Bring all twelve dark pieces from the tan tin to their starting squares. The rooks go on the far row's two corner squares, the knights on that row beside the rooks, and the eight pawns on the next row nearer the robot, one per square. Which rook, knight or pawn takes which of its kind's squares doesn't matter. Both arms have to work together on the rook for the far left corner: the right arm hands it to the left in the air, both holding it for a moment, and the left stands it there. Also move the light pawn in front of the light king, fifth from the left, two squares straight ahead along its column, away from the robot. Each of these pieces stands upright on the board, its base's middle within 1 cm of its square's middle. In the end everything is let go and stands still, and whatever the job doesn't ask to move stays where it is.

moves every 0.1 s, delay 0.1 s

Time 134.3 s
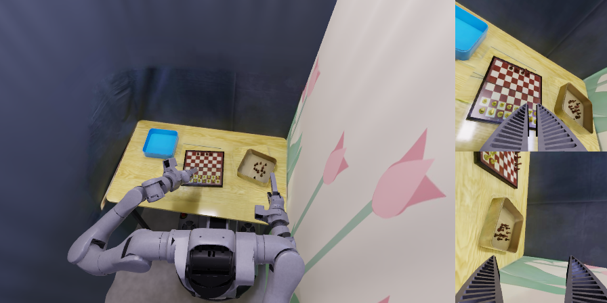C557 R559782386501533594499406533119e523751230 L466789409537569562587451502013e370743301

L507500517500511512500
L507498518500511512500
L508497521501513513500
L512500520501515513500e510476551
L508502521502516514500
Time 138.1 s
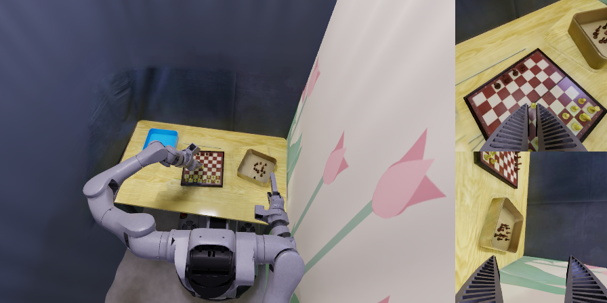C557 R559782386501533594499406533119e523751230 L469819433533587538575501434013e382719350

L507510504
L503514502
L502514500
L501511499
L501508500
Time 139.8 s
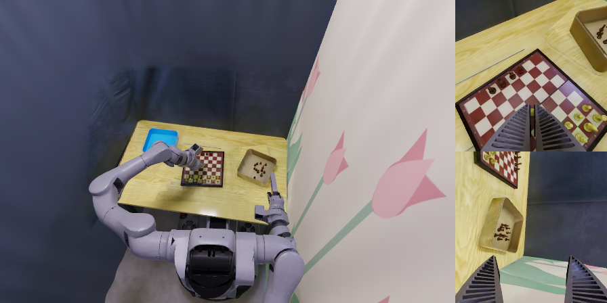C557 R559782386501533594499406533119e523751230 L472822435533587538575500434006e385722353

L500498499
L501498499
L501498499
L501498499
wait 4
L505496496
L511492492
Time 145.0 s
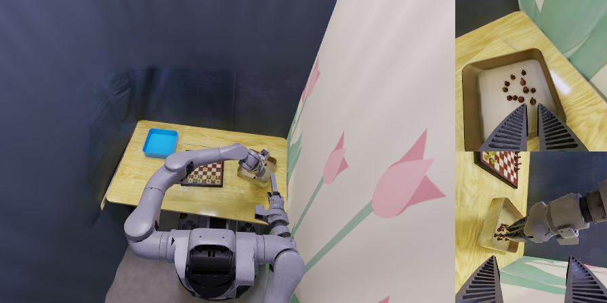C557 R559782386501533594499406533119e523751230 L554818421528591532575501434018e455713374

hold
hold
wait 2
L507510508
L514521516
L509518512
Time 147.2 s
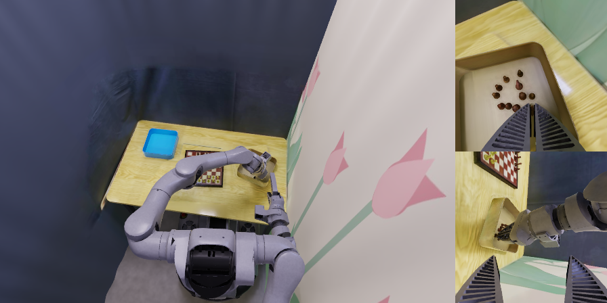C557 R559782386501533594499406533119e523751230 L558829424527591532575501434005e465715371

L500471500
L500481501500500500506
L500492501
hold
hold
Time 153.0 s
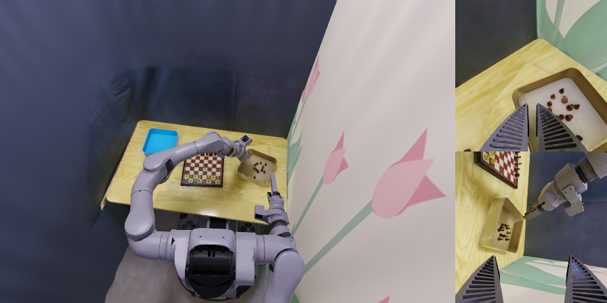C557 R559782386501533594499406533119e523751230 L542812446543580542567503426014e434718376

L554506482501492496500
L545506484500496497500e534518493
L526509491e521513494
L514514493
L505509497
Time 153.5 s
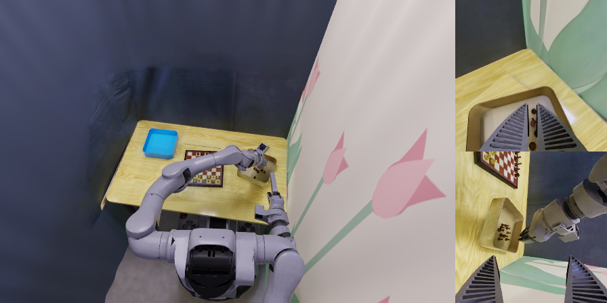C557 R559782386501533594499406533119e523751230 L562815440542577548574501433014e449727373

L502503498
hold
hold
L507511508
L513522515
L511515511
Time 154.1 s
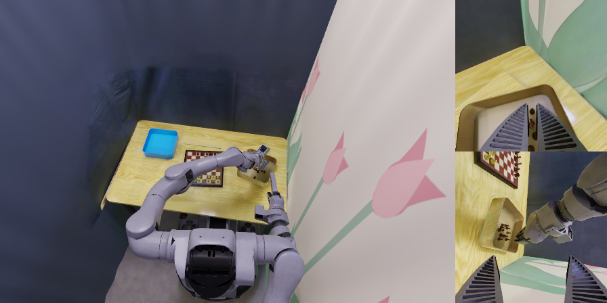C557 R559782386501533594499406533119e523751230 L564820442542577548574501433014e452728372

L507512504
L503517502
L501517501
L501513499
L501508499
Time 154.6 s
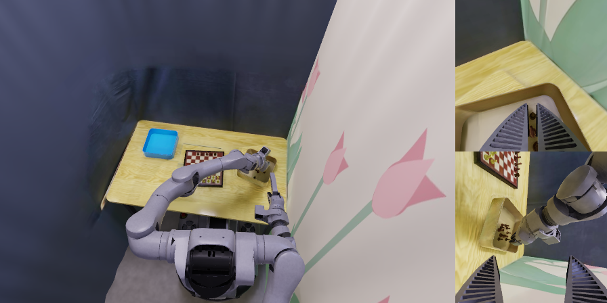C557 R559782386501533594499406533119e523751230 L566828444542577548574501433014e459729370

L501506499
L501503500500500500492
L501501500500500500492
hold
hold
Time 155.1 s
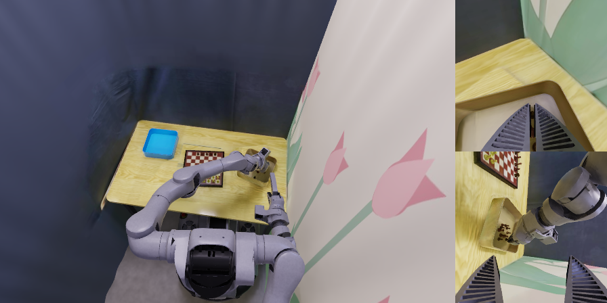C557 R559782386501533594499406533119e523751230 L567830444542577548574501433006e460729369

hold
L500492500500500500506
L500484500
L500475500
L499471500
L499481500
L499492500
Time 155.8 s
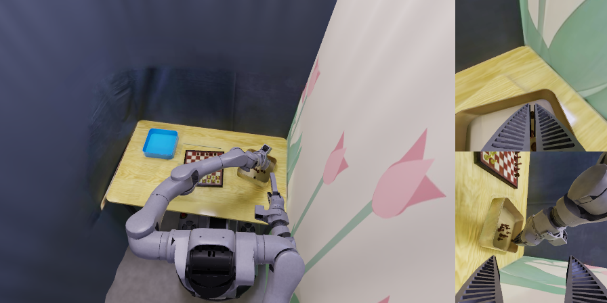C557 R559782386501533594499406533119e523751230 L567822444542577548574501433006e458727371

L499498500
hold
hold
hold
hold
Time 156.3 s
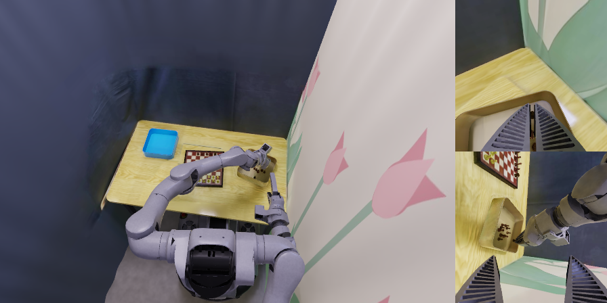C557 R559782386501533594499406533119e523751230 L567820444542577548574501433006e457726371

hold
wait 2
L487491501
L475483502
L455482505
L441486506
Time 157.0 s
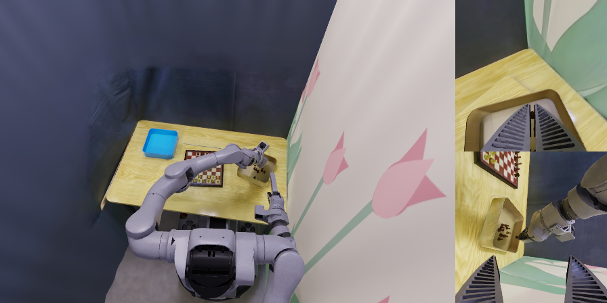C557 R559782386501533594499406533119e523751230 L561816444543577548574500433006e449726373

L431493507
L429499506
L430502506e440509487
L431502505e443508483
L429509502
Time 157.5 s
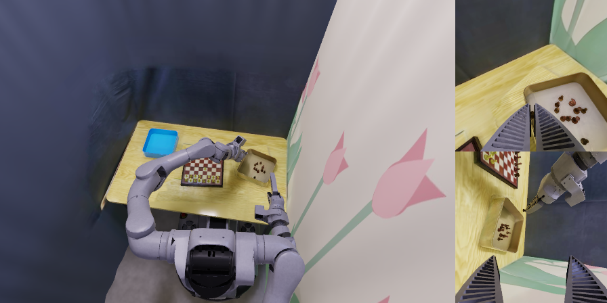C557 R559782386501533594499406533119e523751230 L530811448543576548574500433006e420727372

L429509503
L435512505
L442515505
L461519504
L477523502
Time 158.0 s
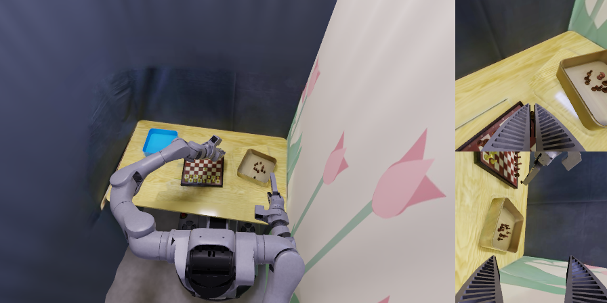C557 R559782386501533594499406533119e523751230 L500815451542577548574501433006e399727364

L491521499e497513494
L495518500e500513496
L499517497
L501513498
L502509499
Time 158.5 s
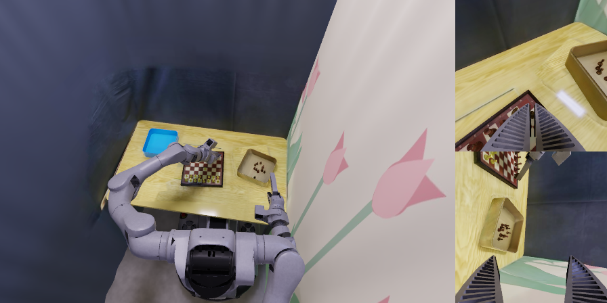C557 R559782386501533594499406533119e523751230 L495823452542577548575501433006e397730361

L502507499
L501506499
L501505500
L501504500500500500514
L501504500500500500508
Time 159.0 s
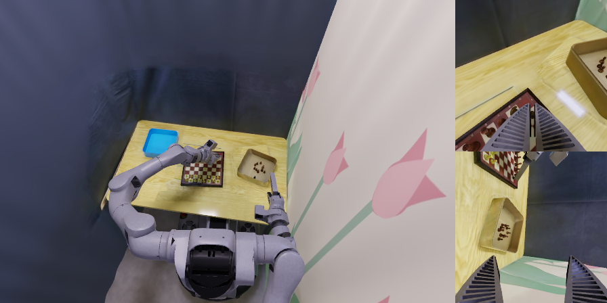C557 R559782386501533594499406533119e523751230 L496825451542577548575501433008e397731361

L501503499
L501502500
L501502500
L501502500
hold
hold
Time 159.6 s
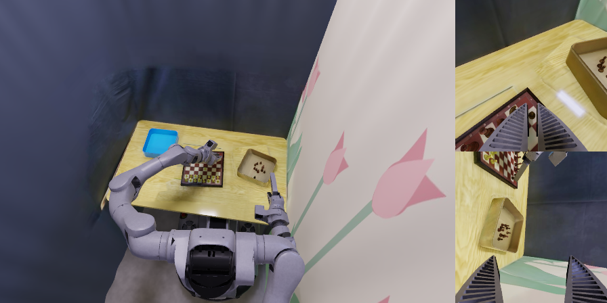C557 R559782386501533594499406533119e523751230 L496826451542577548575501434014e397731361

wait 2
L500491500
L500482500
L510474499501502499500
L518473498501505499500
L537475495501508498500
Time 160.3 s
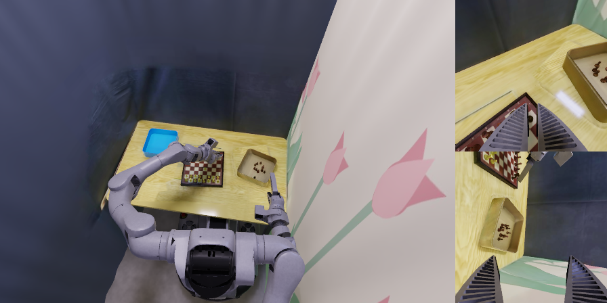C557 R559782386501533594499406533119e523751230 L498820451543576548574501432014e398730362

L553476494501510498500
L560485493502511498500
L562490494502511498500e532505515
L564494493502510497500e536507515
L565498490501510497500
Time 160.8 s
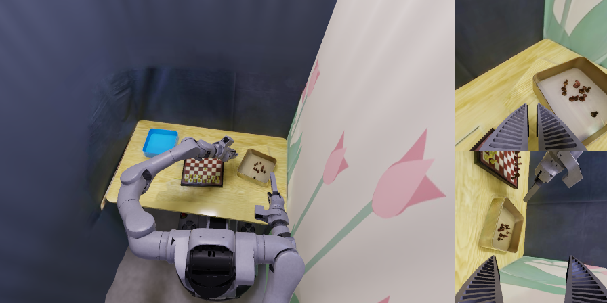C557 R559782386501533594499406533119e523751230 L523812448553574542561501421014e410728369

L563500491501511498500
L561496495502511498500
L550497496502507498500
L540499497501504498500
L524506497
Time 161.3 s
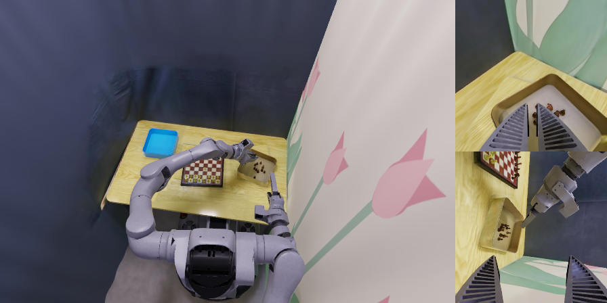C557 R559782386501533594499406533119e523751230 L550814443561571534548500413014e427728373

L512510499
L504507500
L501503499
hold
hold
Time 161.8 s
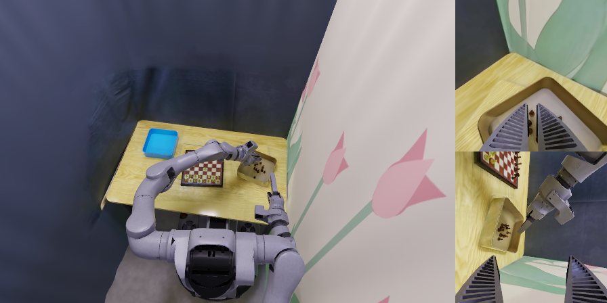C557 R559782386501533594499406533119e523751230 L555817443562571534547500412014e433729374

L509510505
L518522510
L515517506
L509514501
L503518501
L501519500
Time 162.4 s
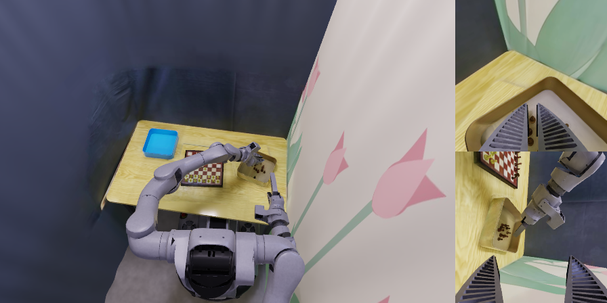C557 R559782386501533594499406533119e523751230 L559824446562571534547500412014e440731373

L501513499
L501508499
L501506499
L501503500500500500492
L500501500500500500492
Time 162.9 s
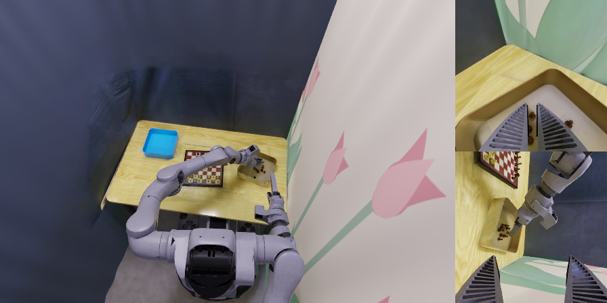C557 R559782386501533594499406533119e523751230 L560830446562571534547500412011e443733372

hold
hold
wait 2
L500492500500500500506
L500484500
L500474501
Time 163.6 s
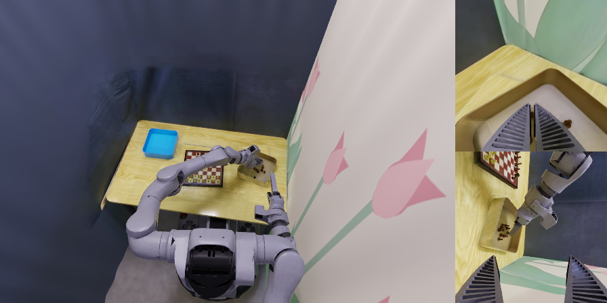C557 R559782386501533594499406533119e523751230 L560829445562571533547500412006e442733372

L499470501
L499480502
L499492502
L499498500
hold
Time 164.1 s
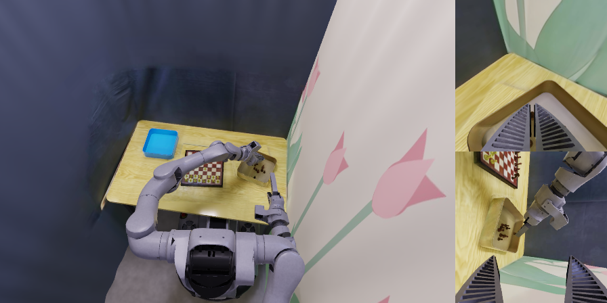C557 R559782386501533594499406533119e523751230 L560821446562571534547501412006e440729374

hold
hold
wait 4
L488491501500501500500
L477482501500502500500
L456481504500503500500
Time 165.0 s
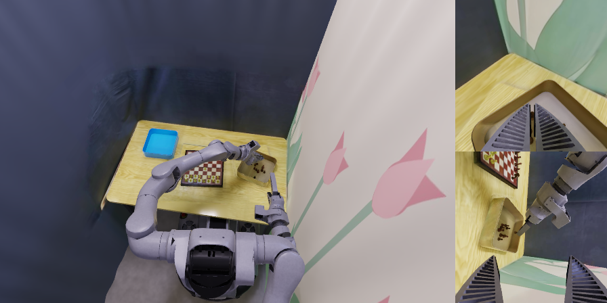C557 R559782386501533594499406533119e523751230 L557818445563571533547500411006e436728374

L442485504500504500500
L432492506500504501500
L430496506501504501500
L430498507501504501500
L430500507501504501500
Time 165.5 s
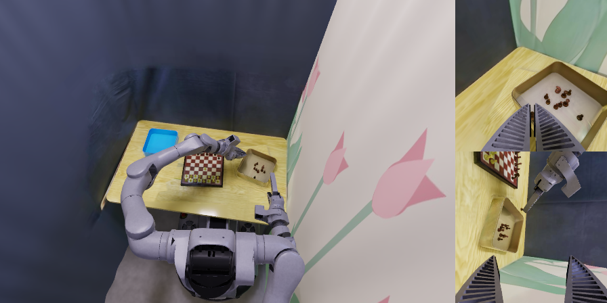C557 R559782386501533594499406533119e523751230 L529812447565571528539500408006e413723371

L431502507501504500500e463497481
L432503506501504500500e467500481
L438512503500503500500
L443516504500503501500
L462521502
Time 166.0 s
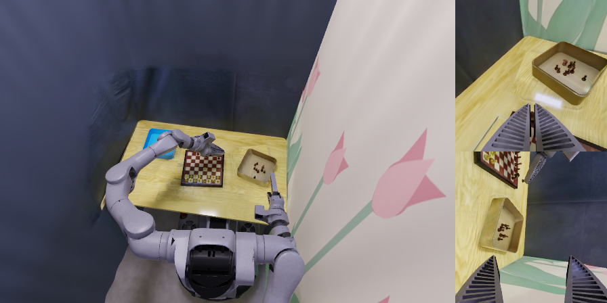C557 R559782386501533594499406533119e523751230 L499813450567570523532501405006e398721364

L478524502
L491523499
L496520498
L500515497
L500513497
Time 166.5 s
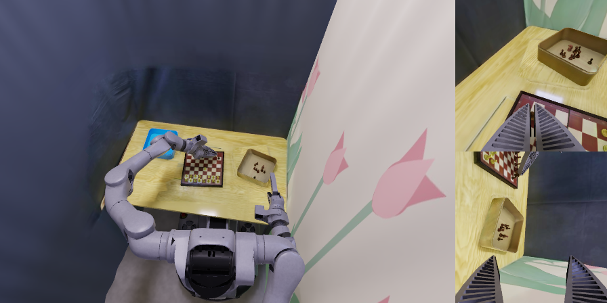C557 R559782386501533594499406533119e523751230 L490822452567570523532501405006e397723363

L500510498
L499509498
L499507498
L500507498
L500506498500501500514
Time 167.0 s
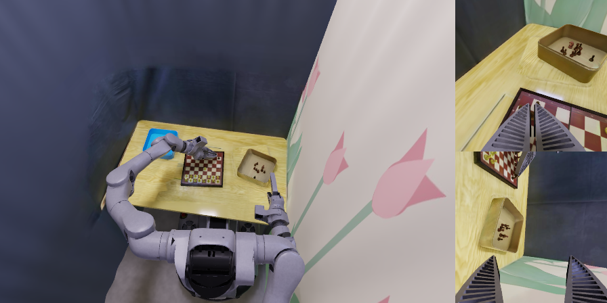C557 R559782386501533594499406533119e523751230 L490824452567570523532501405006e397725363

L500505497500501500508
L499505497
L499504498
L499503498
L499504498
L499503498
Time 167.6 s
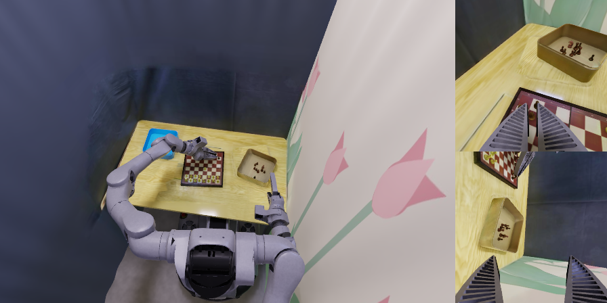C557 R559782386501533594499406533119e523751230 L490825451567570523532501405014e398725363

hold
hold
hold
L500491500
L500482500
L510475500499497501500
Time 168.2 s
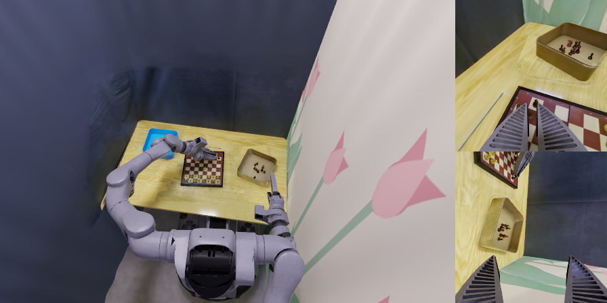C557 R559782386501533594499406533119e523751230 L490824451567571523531501405014e398725363

L521472499498495502500
L539474496498493503500
L552476494498491504500
L563485489498491504500
L565492487498491504500e537515517
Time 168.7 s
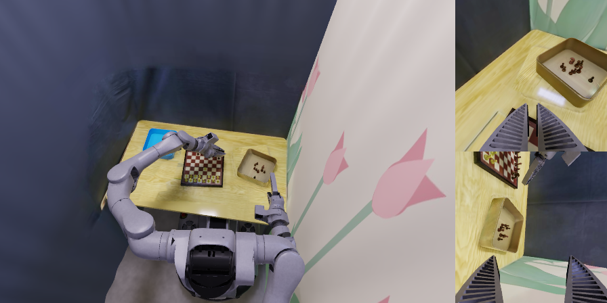C557 R559782386501533594499406533119e523751230 L505814450560575529543500410014e401721366

L567498485497492504500
L568503481495492504500
L566503485496492504500
L565503485497492504500
L555504486497495503500
